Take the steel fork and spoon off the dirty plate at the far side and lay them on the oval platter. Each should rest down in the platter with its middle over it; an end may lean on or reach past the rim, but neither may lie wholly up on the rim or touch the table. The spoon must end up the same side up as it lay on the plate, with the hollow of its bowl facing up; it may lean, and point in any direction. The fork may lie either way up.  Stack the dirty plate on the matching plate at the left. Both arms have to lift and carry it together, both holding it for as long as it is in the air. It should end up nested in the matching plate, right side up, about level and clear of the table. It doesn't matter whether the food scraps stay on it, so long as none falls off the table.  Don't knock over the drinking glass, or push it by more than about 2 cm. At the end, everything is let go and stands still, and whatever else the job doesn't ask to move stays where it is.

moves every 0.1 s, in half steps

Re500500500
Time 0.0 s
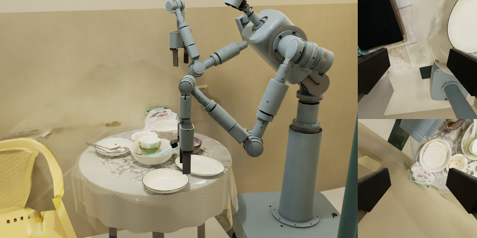C520 R502618793501600502441502419088e524615757 L507674590500600498489502599088e572653595

R496500504504498496500e500500500 L496494504
R489500507509496493500e500500500 L496494504
R485502508513496489500e502502498 L496498502
R481502508518494486500e502502496 L496498502
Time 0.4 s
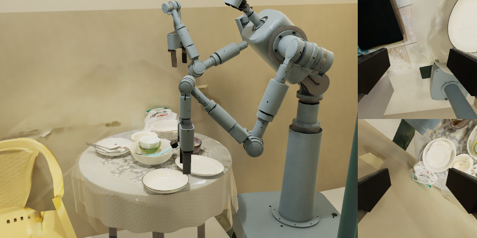C520 R499618794506599508444511418088e525615757 L508674590500600498489502599088e572653595

R477502509520492484500e502502496 L498496504
R473502511524490483500e502502496 L498498502
R469502510528486481500e505502495
R465504510531486479500e505502495
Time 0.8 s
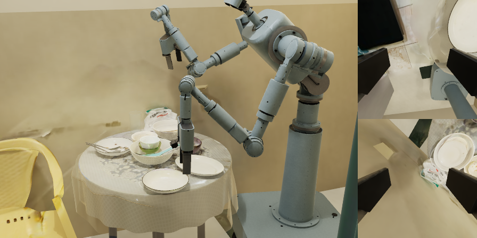C520 R493619796518594528453533418088e525615756 L508674590500600498489502599088e572653595

R459504509533484478500e505502495
R457504507535480478500e505502493
R453504505539478476500e507502493
R447504502541476475500e505502493
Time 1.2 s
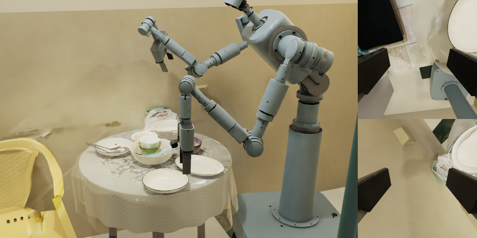C520 R483620797526579555473561425088e527615754 L508674590500600497489502599088e572653595

R444506497541476475500e505500495
R440508495543472475500e505502493
R439510489543470475500e507502493
R438514483543468475500e505502493
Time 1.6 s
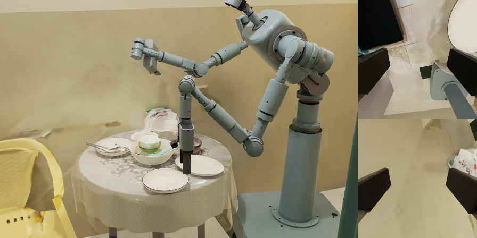C520 R469622796523552582501584446088e528616753 L508674590500600497489502599088e572653595

R438518481541468475500e507502493
R438526477539466474500e505502493
R439530471540464472500e507502493
R443534467540466472500e505500493
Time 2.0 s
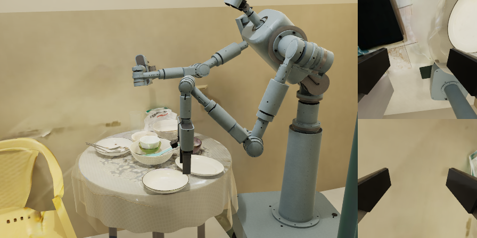C520 R456628790506523597528593477088e529616751 L508674590500600498489502599088e572653595

R448542466535466474500e505500495
R452546464533466474500e505502495
R460552465531468473500e505500495
R464552467529470473500e505500495
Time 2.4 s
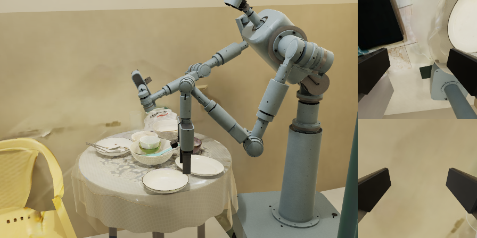C520 R446639783483500599548588508088e530616749 L508674590500600498489502599088e572653595

R471556470525472473500e502502496
R479552475523476477500e504504496
R486558478519478478500e503500494
R486544482518480482500e505502495
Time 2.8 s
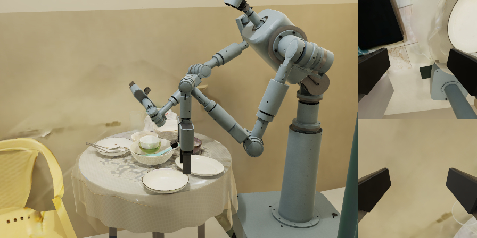C520 R441650777464490593558576531088e531617749 L508674590500600498489502599088e572653595

R493544487514484484500e505500493
R495530489512488487500e502500496
R497522492509490491500e502502498
R496510496507494495500e500500500
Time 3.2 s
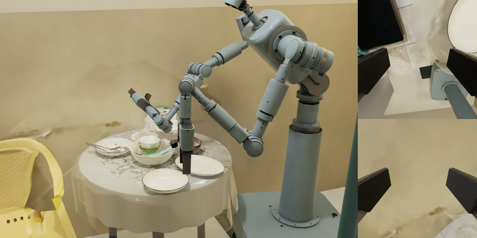C520 R440657774455487588561568541088e531616748 L508674590500600498489502599088e572653595

Re502504502
hold
hold
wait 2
R492500501500498498500e498498502
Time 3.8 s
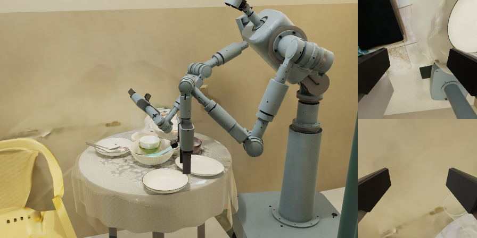C520 R440656774454486588561567542088e531616748 L508674590500600498489502599088e572653595

R470502500503492494500e491494507
R440502497505482491500e484494514
R416508492508474487500e473484521
R397512486508468481500e471482527
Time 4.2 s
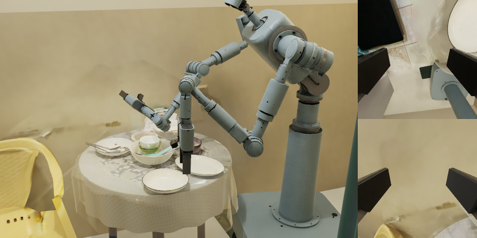C520 R425658772439488579558560554088e527614751 L508674590500600498489502599088e572653595

R386522474511460475500e462472532
R384532462514456469500e458466535
R389544451514452465500e459466539
R402556440515450461500e457460541
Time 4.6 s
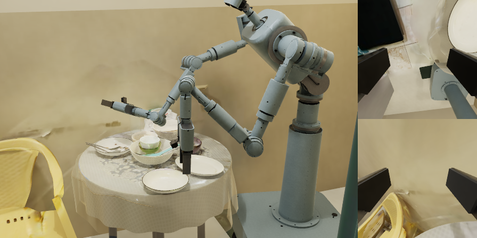C520 R401667761414499551547540579088e519607759 L508674590500600498489502599088e572653595

R422566430517448460500e461460544
R445574423517448458500e462458546
R471578420517450456500e464456546
R497576421515450457500e467454544
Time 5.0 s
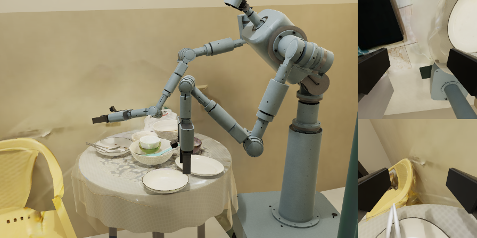C520 R391682745404522520524520595088e512599767 L508674590500600498489502599088e572653595

R517568427514452463500e471458541
R532560435514458467500e477464538
R541550446511464471500e482468532
R541538459509470475500e485470528
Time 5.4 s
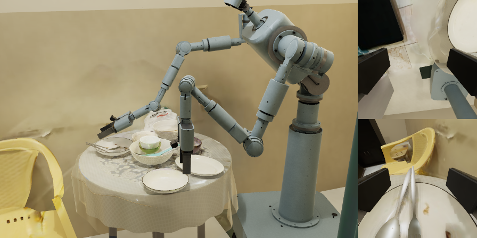C520 R398697729413549490492507599088e506591775 L508674590500600498489502599088e572653595

R531524473506478483500e489478521
R520514484503486490500e494488513
R506504497e498496504
hold
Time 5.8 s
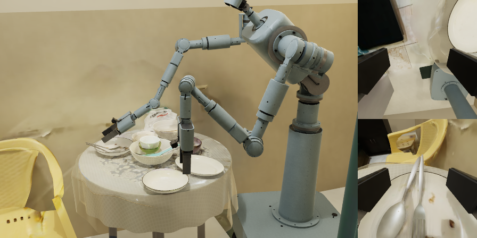C520 R402699726418554483484505599088e505588778 L508674590500600498489502599088e572653595

hold
hold
hold
R498510502500502500460
R496520504500504500460
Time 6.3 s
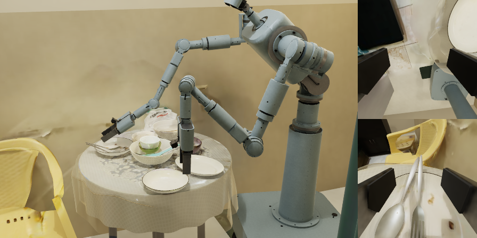C520 R401700726417554484485505599062e505589777 L508674590500600498489502599088e572653595

R498526502500502500460
R498526500500502498469
R496526502500504498482
R496524502500502500494
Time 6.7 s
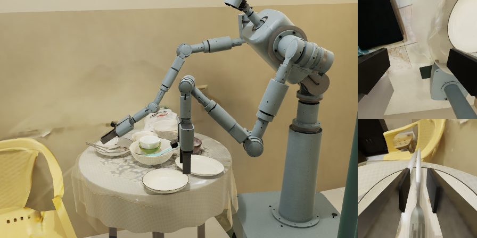C520 R400705727417555486487506599024e508595775 L508674590500600498489502599088e572653595

R496524502
R496526502500502500500
R496522500
R498520498
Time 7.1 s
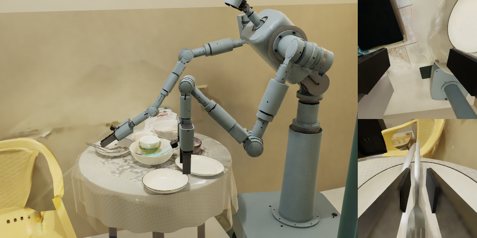C520 R399710727417555487488506599023e510601774 L508674590500600498489502599088e572653595

R496514498
R498514500
R498508500
R498506500
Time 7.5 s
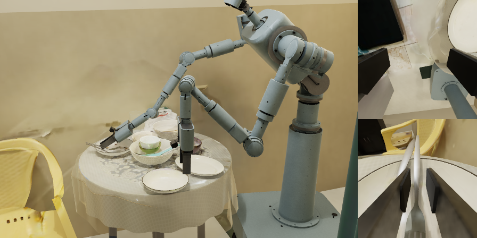C520 R398712727417555487488506599023e512605773 L508674590500600498489502599088e572653595

R500504500500500500477
R500502500500500500477
R500500500500500500493
R500500500500500500493
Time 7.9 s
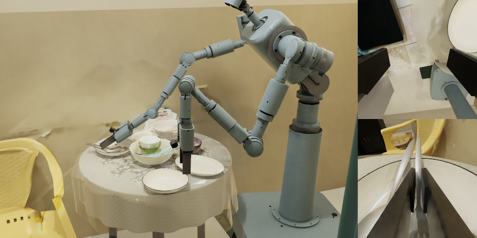C520 R398713727417555487488506599008e512606773 L508674590500600498489502599088e572653595

R500500498500500500493
R500494500
R502490500
R500486500
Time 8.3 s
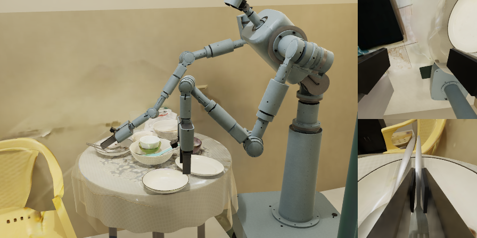C520 R399712726418555486488506599008e511604773 L508674590500600498489502599088e572653595

R498482500
R498478500
R500474500
R500474500
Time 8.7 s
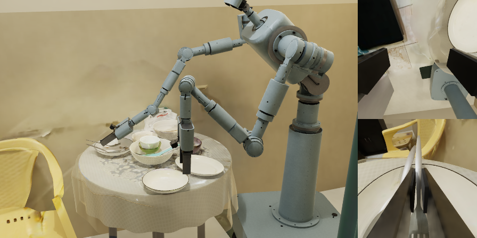C520 R399707726418555487488506599008e509598774 L508674590500600498489502599088e572653595

R498474500
R498474500
R498474500
R498482500
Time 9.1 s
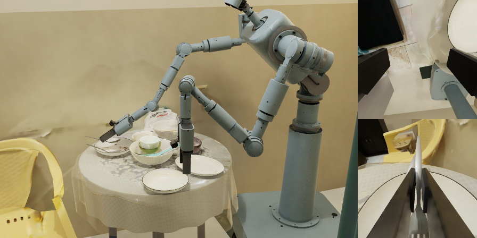C520 R399703726418555486488506599008e507593774 L508674590500600498489502599088e572653595

R500494500
hold
hold
hold
R511494477e501494490
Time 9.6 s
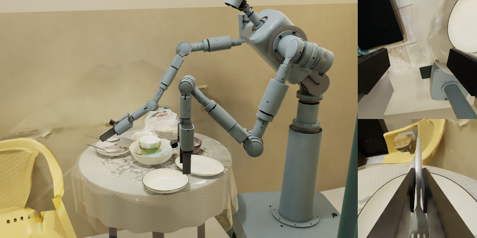C520 R399702726418555487488506599008e507591773 L508674590500600498489502599088e572653595

R548476417498494502493e506476468
R601456345494488501493e511454445
R653438301494482501493e519438426
R694426291498478502493e528430417
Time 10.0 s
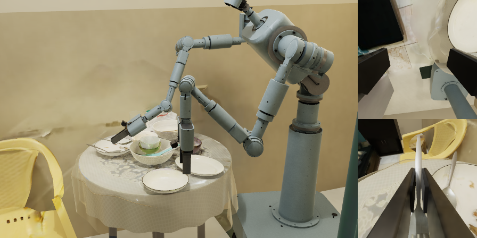C520 R424691693418553478479508597008e510582762 L508674590500600498489502599088e572653595

R716424312502476502493e536432418
R713432352506476501493e539440428
R679446396506480501493e535452444
R613470443504486500493e522474466
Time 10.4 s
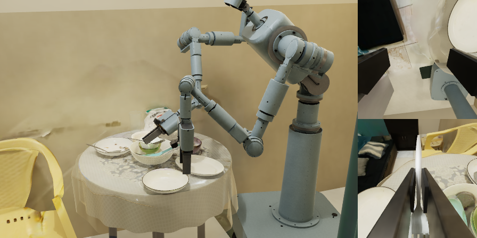C520 R464679666422553467464505593008e517571749 L508674590500600498489502599088e572653595

R543488481502494500493e510488487
R508498497
hold
hold
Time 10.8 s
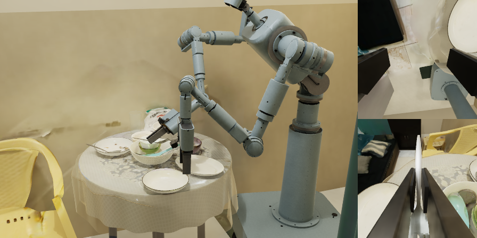C520 R467678665422553466463504593008e518571748 L508674590500600498489502599088e572653595

hold
R514512504e500512500
R550542516502502496493e497544506
R597578534505506493493e496584516
R636598544505508489493e501618524
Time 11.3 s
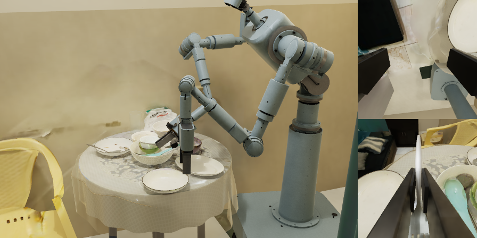C520 R476685669422554470465503594008e517578749 L508674590500600498489502599088e572653595

R655594551506508487493e511630529
R664582558506508487493e520634533
R650564556506510487493e531624530
R621546547505508489493e531598524
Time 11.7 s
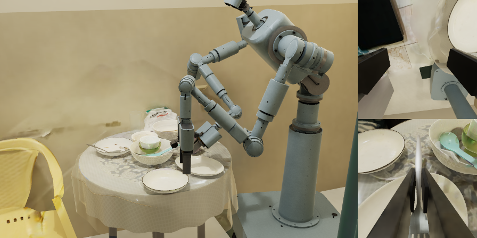C520 R508701680425562477472501596008e521605755 L508674590500600498489502599088e572653595

R577524529503504492493e522562517
R531510512e509524507
R506502501
hold
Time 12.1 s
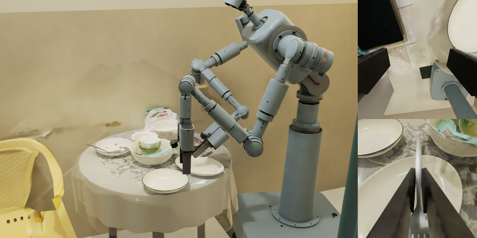C520 R518705684427565479473501596008e524613758 L508674590500600498489502599088e572653595

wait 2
R500512502500502500493
R502522504500504500493
R502526504500506500493
R502524502e513498477
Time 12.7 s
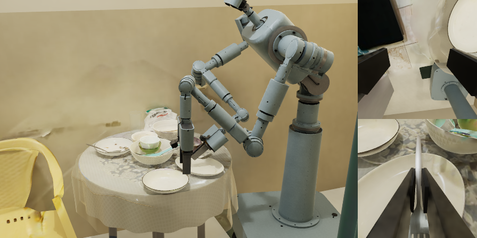C520 R517709685426565482477501597008e525615757 L508674590500600498489502599088e572653595

R502524502500504500493e513494475
R500522502500506500493
R502522502
R502520500
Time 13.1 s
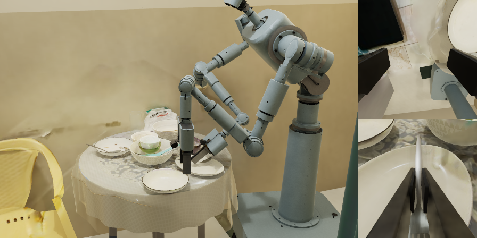C520 R517713685425565484479501598008e527615754 L508674590500600498489502599088e572653595

R500512500e506496487
R500508500e504492484
R498504498
R500504500
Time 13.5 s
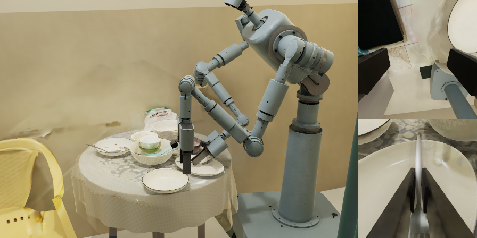C520 R517715685426565484479501598008e528615752 L508674590500600498489502599088e572653595

R500502500500500500519
R500502500500500500519
R500500500500500500508
hold
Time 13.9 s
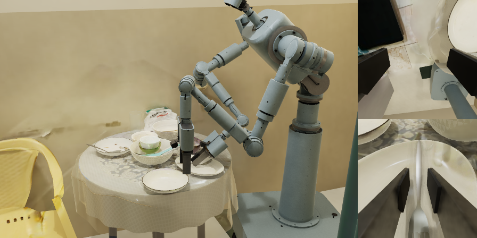C520 R517715685425565484479500598026e528615752 L508674590500600498489502599088e572653595

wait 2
R500494500
R500486500
R500482500
R500480500
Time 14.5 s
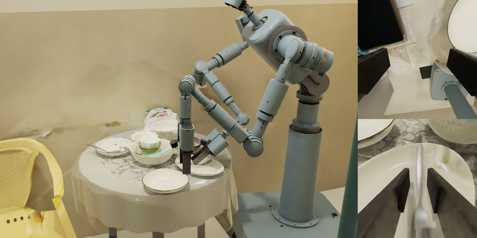C520 R518713685426565484479501598026e528614752 L508674590500600498489502599088e572653595

R500478500
R500478500
R500480500
R498480500
